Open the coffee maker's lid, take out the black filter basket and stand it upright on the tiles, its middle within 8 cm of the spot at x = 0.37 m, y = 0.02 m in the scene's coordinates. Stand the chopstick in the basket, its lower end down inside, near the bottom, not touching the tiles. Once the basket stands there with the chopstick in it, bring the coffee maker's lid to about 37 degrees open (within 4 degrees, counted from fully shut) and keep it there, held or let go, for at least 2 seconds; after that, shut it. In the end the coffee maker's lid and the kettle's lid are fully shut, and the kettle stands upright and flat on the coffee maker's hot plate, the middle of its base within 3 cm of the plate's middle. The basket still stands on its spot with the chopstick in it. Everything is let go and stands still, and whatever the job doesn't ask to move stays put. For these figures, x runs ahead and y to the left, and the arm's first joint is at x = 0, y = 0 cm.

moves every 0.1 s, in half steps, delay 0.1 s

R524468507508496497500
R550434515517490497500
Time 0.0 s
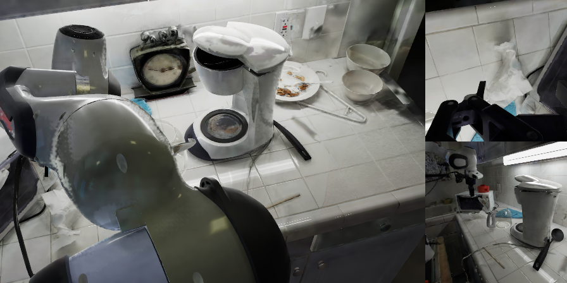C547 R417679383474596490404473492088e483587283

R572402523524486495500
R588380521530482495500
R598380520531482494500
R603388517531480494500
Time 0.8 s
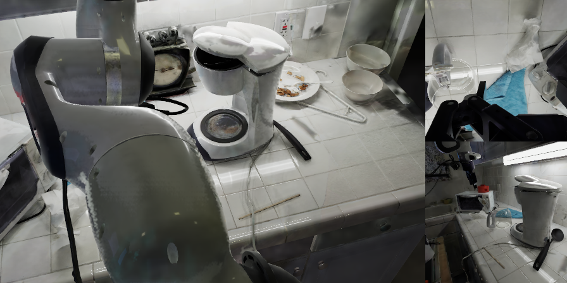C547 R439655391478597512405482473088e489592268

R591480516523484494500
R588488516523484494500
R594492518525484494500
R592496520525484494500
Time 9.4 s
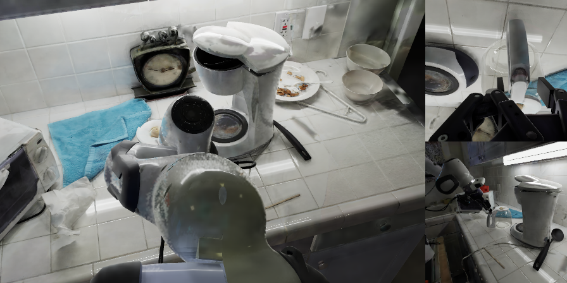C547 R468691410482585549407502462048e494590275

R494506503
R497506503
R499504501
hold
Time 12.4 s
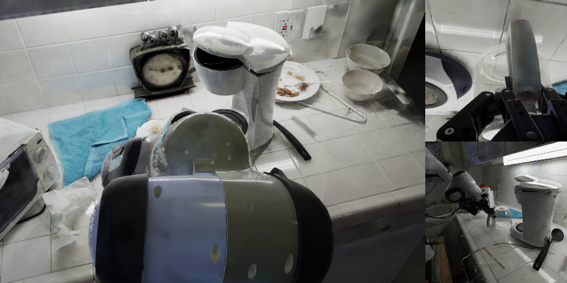C547 R464705417479585549408501460029e493588296

R499500501499500501471
R499500499499500501471
hold
hold
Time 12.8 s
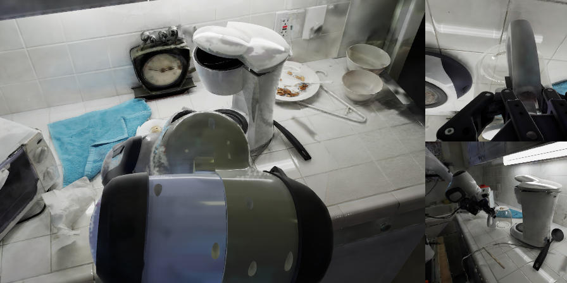C547 R464705417479585549408500460029e493588296

hold
hold
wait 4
R499480499
R499460499
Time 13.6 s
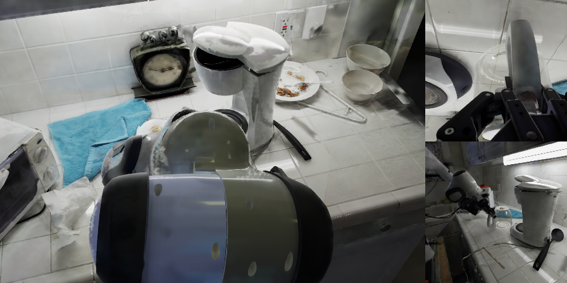C547 R464705417479585549408500460029e493588296

R500440497
R501424499
R504410501506502500490
R507404504508502500490
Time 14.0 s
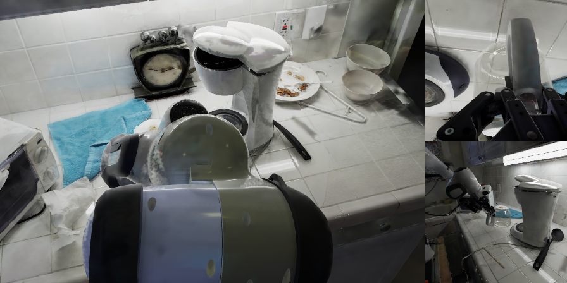C547 R463701416478586545409499459029e492588292

R509422503508502500490
R509442503507504498490
R510462501507504498490
R509472503506504497490
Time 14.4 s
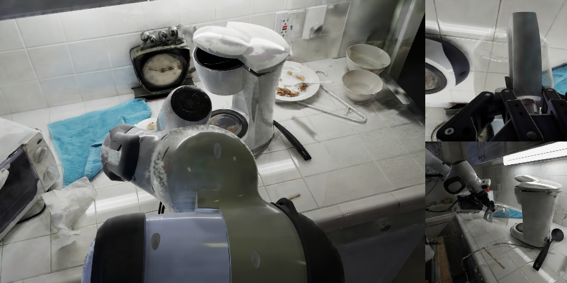C547 R463693416477586546409498458029e494588286

R509478503506504497490
R507478504506504497490
R507478504504504499490
R504484501
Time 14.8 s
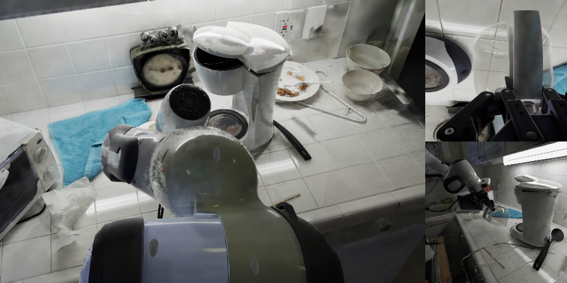C547 R464692417478586547409499459029e493589284

R503490500
hold
hold
R497506497
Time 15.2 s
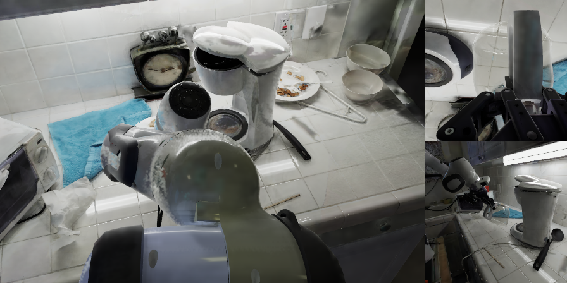C547 R464689417479585549408500460029e493589283

R497506497
R499504499
R499504499
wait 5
R501510496
R504520490
R511530477496500499490
R519534466494500497490
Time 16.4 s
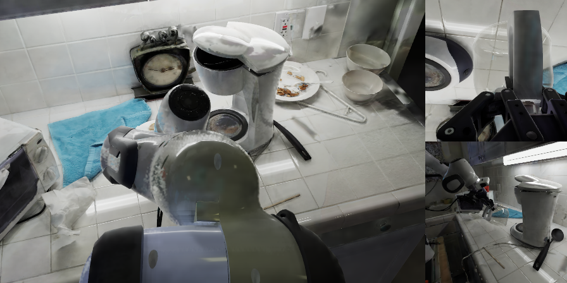C547 R464692415479586547408500460029e493589283

R525538460496500496490
R528542454494500494490
R522536460496500496490
R521536462494500497490
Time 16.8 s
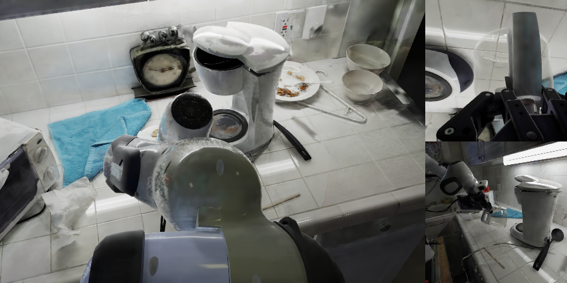C547 R466696411480587545408500460029e494589281

R516536466494500497490
R514532472496498496490
R512530473496498496490
R512528476
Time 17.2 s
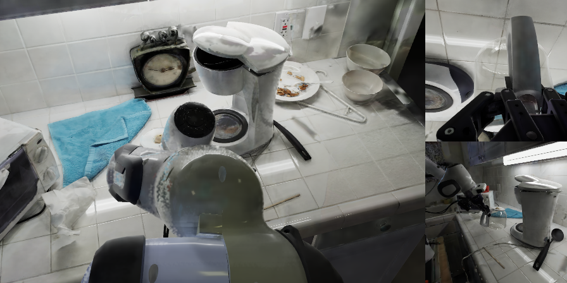C547 R468699407481588543408499461029e493589280

R511526477
R510522481497498497490
R511520483
R511520483
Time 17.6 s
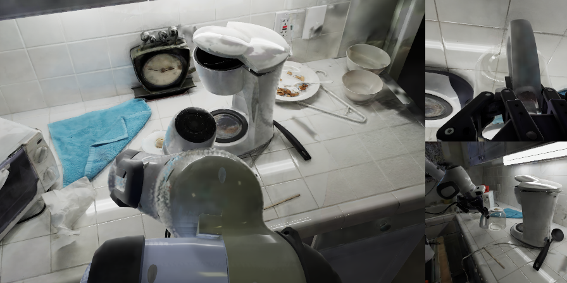C547 R469702405482589541408499461029e493589280

R511522483499498496490
R511520486
R508514489
R507512493500498497519
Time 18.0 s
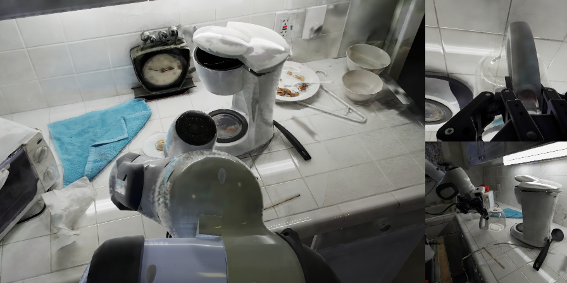C547 R470704403482590540408499461029e493589279

R507510496501498499519
R507508496501498499520
R507508496501498499512
R507510496
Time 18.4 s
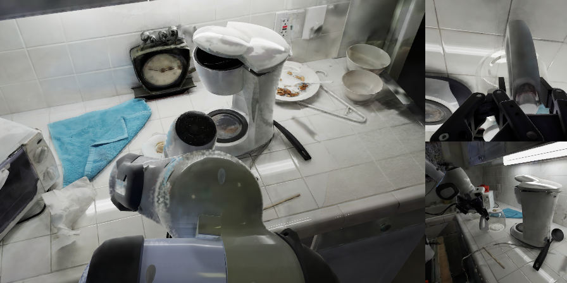C547 R470704403482590540408499461047e493589279

R506508494
R504506496
R504504499
hold
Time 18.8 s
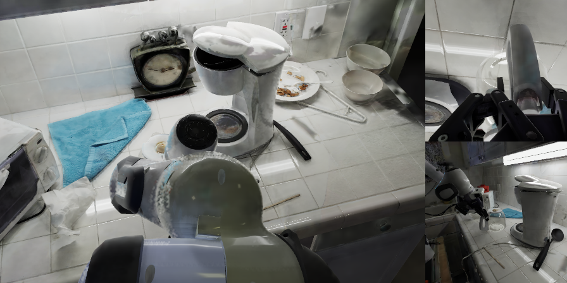C547 R470705403482590540408500460048e493589279

hold
hold
hold
hold
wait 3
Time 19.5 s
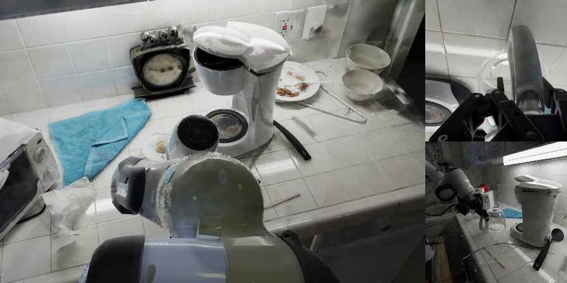C547 R471705402483590540408500460048e493589279

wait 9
R496506501497500500500
R493512502
R494514503496500499500
R496518501494500497500
R497522503493502496500
R497518506494502497500
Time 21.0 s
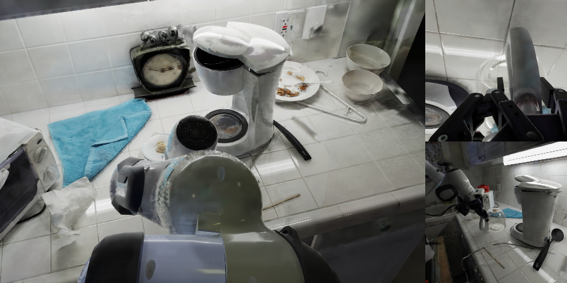C547 R470706402483590539409500459048e493589280

R496512507
R497506509496502499460
R496502510499502499460
R497502509499502499460
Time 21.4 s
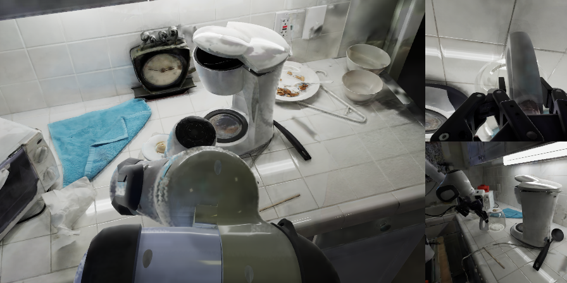C547 R470708402483591538409500459039e492589282

R496502507499502499466
R497502506497502500471
R497502506497502500471
R497504503497502500471
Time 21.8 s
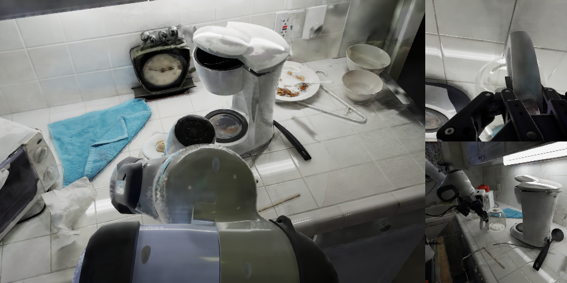C547 R470708403483591538409500459029e492589283

hold
R499504499
R500504494
R500504494
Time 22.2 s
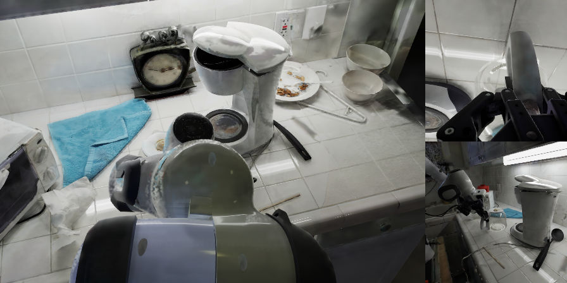C547 R470708404484591538409501460028e491588284

R500504494
R500504494
R500504494
R500504494
R500504494
R500504494
R500504494
R500504494
R500502494
R500502494
R500502494
R500502494
R501502496
R501482496
R501462496
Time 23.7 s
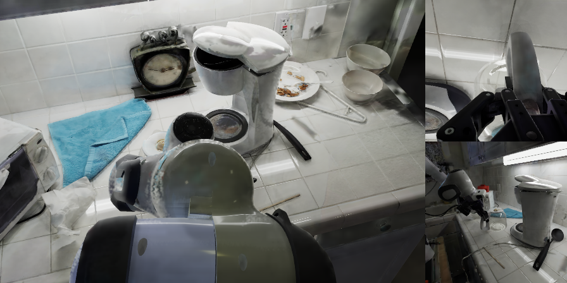C547 R470708403484591537408500460028e491588284

R501442496
R503424500
R507406507508500500490
R512392517513500498490
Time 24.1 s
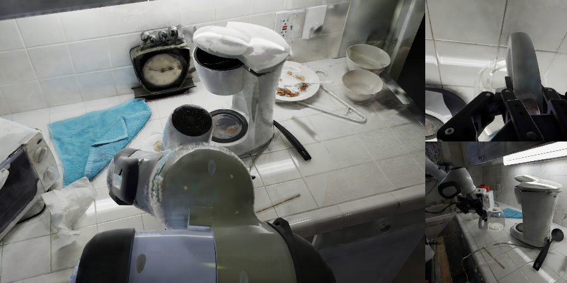C547 R468706401483593531409497460028e492589281

R513402521517500497490
R516420521517500497490
R517440520515500496490
R517452520515500496490
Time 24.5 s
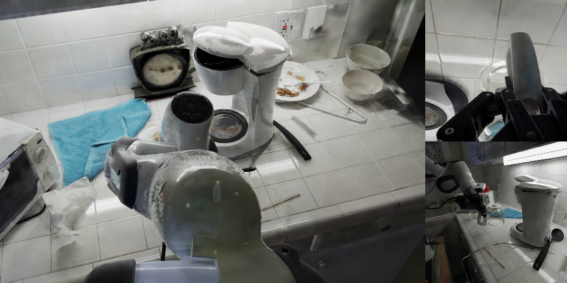C547 R468699400482593531409496460028e492590275

R516456521514500494490
R516456521514500494490
R513458521514500497490
R509468514510502498490
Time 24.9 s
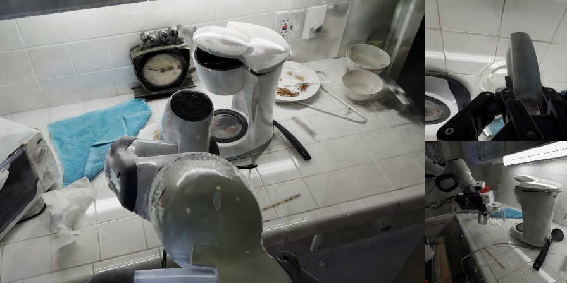C547 R469696401483593534409498459028e492591273

R504482510507500498490
R501494504
R499504501
R499508501
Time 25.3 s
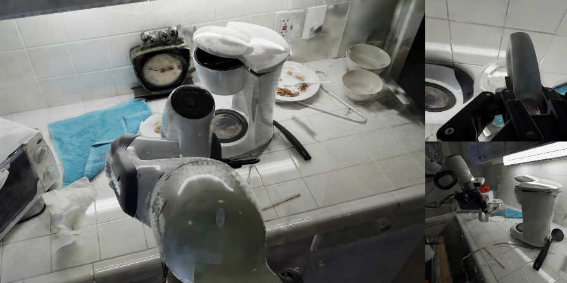C547 R470692403484591537409500460028e492592270

R499508501
R499508501
R499508501
R499508501
R499506501
R499504501
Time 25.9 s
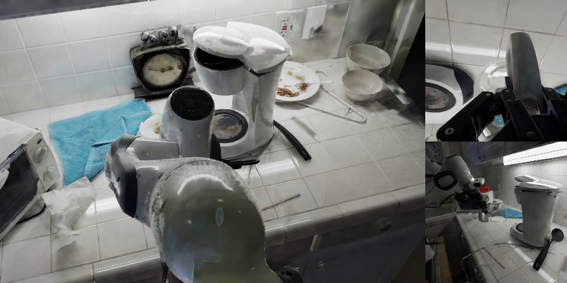C547 R470693403484591537409501460028e492591270

hold
hold
hold
hold
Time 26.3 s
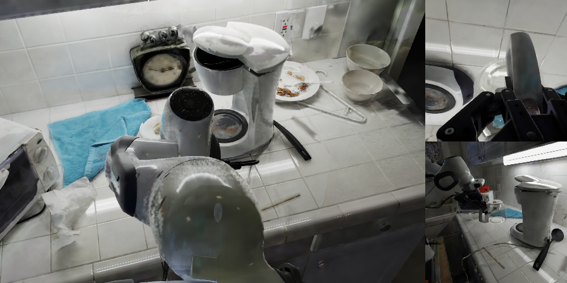C547 R470693403484591537409501460028e492591271

R510498518500516503490
R522498538500530503490
R533500555500540500490
R542500566499544499490
R545502571497546497490
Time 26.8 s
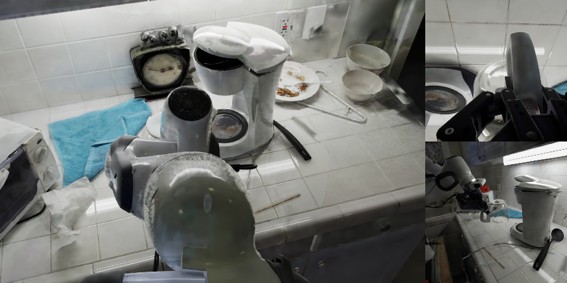C547 R472693406488591540404499472028e489590274

R548502574497548497490
R546502576497548497490
R548502577497548497490
R546502581499548499490
